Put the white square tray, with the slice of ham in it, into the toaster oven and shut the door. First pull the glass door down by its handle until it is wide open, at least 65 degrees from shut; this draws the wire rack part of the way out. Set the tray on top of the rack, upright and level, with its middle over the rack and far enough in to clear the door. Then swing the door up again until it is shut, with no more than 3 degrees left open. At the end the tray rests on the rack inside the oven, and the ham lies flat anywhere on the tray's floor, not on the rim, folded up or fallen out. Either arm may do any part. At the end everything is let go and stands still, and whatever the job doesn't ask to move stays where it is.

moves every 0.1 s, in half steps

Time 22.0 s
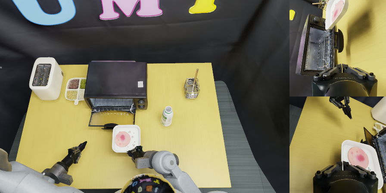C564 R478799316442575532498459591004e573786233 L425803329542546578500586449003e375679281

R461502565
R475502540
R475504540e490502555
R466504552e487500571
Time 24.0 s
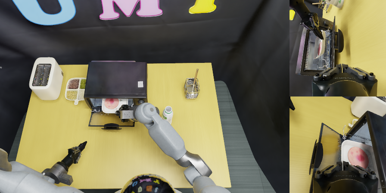C564 R460803371441574532498459591004e561777286 L425803329542546578500586449003e375679281

R502518556
R501518534e512482531
R501520516e522486524
R508518507
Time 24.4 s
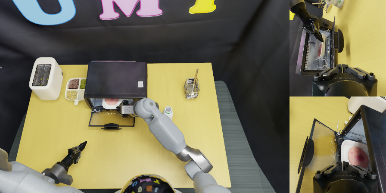C564 R460806377441574532499460591004e562775290 L425803329542546578500586449003e375679281

R504510502
R502504500500500500514
R500502500500500500513
R502504500500500500510
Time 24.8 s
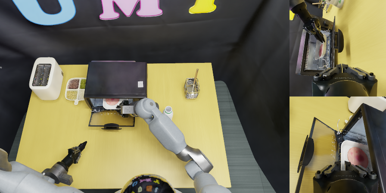C564 R460806378441574532499459591015e563775291 L425803329542546578500586449003e375679281

hold
hold
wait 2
R510490495
R519476489
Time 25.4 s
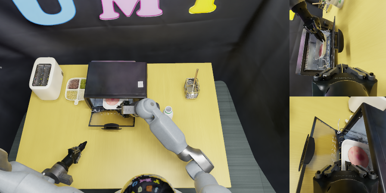C564 R461806377442575532499460592016e564775290 L425803329542546578500586449003e375679281

R528460478
R532450470
R541438459504500500508e556496496
R546426451508500501508e565494493
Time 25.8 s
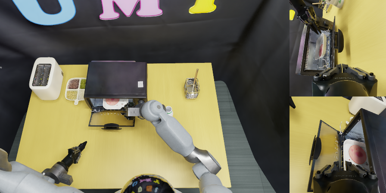C564 R469796370442575533499459591020e572775289 L425803329542546578500586449003e375679281

R548420445512500499512
R547418441514500501508
R547418439514498501511
R549418442512498503507
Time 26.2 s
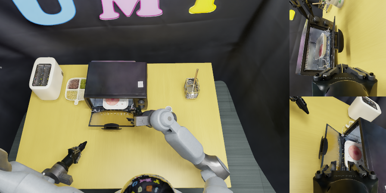C564 R479781358442572538498452588033e580776284 L425803329542546578500586449003e375679281

R544422449510500503509
R541432457510502501506
R520456475508500503500
R505480492
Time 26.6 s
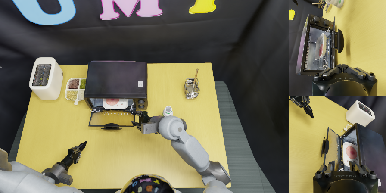C564 R485771351442570542498448585040e581778279 L425803329542546578500586449003e375679281

hold
hold
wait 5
L509506513502500500500
L518514527506500500500
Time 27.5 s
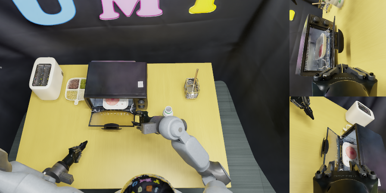C564 R485771351442569542499447585040e581778279 L426804331542546579500587450003e374681280

L527522546510500501500
L530526554512500501500
L521518546510500499500
L511522543506498498500
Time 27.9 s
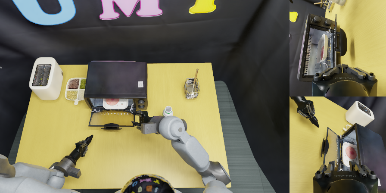C564 R485771351442569542499447585040e581778279 L431809341542540581500590456003e371691276

L508528551
L504528556e508534523
L502526556e514526531
L497500540
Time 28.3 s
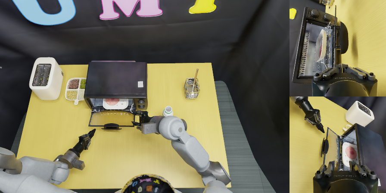C564 R485771351442569542499447585040e581778279 L432813351542540582501590456003e372696280

L498476526
L499462518498500500500
L501456518496500500500
L504446530496500500500
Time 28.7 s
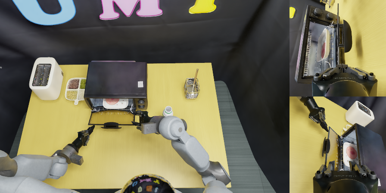C564 R485771351442569542499447585040e581778279 L432808354541543580499588453002e371690276

L503446536494500498500
L503448542494500498500e500460480
L503454546494500500500e503464488
L500458550494498500500
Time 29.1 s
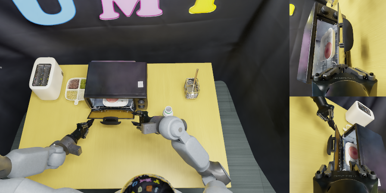C564 R485771351442569542499447585040e581778279 L432800362541549577500585447002e371682273

L500462552494500500500
L502466552494500500500
L500468556494500500500
L499470560494500500500
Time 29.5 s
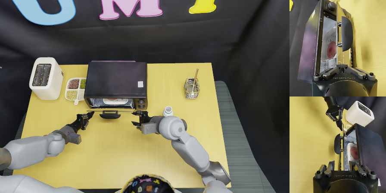C564 R485771351442569542499447585040e581778279 L432795371542554573500580441002e374676276

L497472562494500502500
L498476558494500502500
L498482552494500500500e509496515
L499490542e505502510
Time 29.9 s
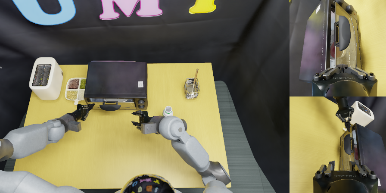C564 R485771351442569542499447585040e581778279 L432792380542558570500577436002e376673280

L498494532498498500500
L497498516
L499498508
L499496488
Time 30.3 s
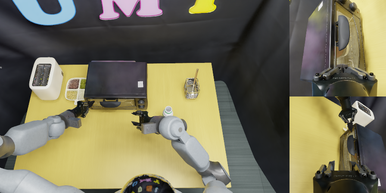C564 R485771351442569542499447585040e581778279 L432791383541559570500577436002e377673281

L500492472
L501482458
L504474452
L504456446
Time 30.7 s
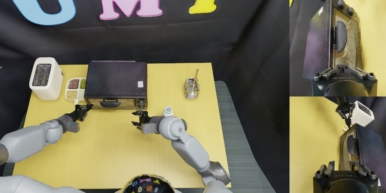C564 R485771351442569542499447585040e581778279 L431786375541559570500577436002e375669273

L505444440e486466419
L508446448e497460434
L507454454
L504476472
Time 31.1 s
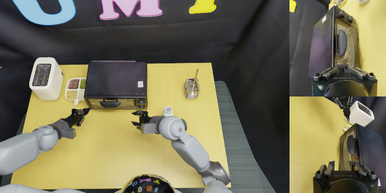C564 R485771351442569542499447585040e581778279 L431777366541559570500577436002e374662262

L505494490
L502502496
hold
hold
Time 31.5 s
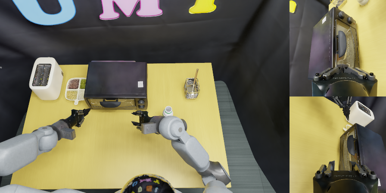C564 R485771351442569542499447585040e581778279 L432776365541559570500576436002e375661261

hold
hold
hold
hold
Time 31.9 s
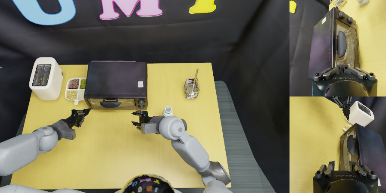C564 R485771351442569542499447585040e581778279 L432776365541559570500577436002e375661261

hold
hold
hold
hold
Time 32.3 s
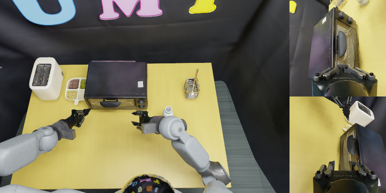C564 R485771351442569542499447585040e581778279 L432776365541559570500576436002e375661261

done
